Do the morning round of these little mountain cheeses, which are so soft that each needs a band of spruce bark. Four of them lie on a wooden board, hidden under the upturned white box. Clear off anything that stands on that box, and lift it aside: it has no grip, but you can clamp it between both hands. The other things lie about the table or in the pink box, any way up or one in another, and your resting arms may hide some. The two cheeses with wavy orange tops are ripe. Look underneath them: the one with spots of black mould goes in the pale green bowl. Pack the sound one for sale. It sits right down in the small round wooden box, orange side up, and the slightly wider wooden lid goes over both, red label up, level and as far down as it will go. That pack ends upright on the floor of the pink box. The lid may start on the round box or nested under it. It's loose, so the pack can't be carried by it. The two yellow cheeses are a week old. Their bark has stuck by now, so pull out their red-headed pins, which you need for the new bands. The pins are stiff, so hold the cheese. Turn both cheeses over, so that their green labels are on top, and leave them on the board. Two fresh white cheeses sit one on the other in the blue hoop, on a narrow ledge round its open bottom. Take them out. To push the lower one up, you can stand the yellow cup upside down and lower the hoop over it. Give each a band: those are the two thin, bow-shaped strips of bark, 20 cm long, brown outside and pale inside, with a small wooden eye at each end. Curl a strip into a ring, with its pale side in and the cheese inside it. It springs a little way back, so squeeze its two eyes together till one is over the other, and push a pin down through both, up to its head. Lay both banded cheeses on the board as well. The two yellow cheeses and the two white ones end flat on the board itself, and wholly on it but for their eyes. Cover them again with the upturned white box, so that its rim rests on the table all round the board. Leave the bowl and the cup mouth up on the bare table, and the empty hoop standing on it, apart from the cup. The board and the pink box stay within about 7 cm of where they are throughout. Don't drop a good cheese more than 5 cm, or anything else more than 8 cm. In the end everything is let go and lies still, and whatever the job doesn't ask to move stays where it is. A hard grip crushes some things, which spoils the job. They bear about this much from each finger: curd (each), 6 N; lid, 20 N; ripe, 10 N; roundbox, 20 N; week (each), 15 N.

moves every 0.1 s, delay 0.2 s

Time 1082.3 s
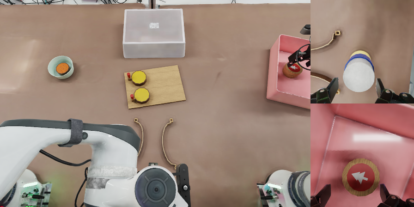C568 R666704375498600501600502505084e644563287 L495680244499600500499500400066e394553250

R507508510
R507508510
R505508510
R503507507
R501505505
R500502502
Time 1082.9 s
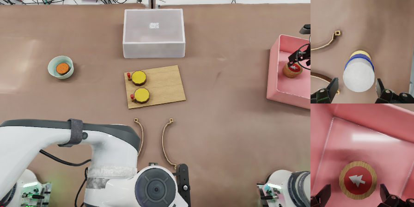C568 R667705377500600500600500508084e644564289 L495680244499600500499500400066e394553250

hold
hold
hold
hold
